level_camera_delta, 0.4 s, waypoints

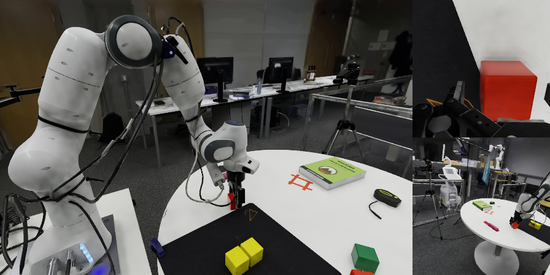R 104 562 668, 0 100 0, -18 0 98, 90. Camera 584, -1 38 93, 100 3 0

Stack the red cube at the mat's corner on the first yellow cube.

R500500500500500500447
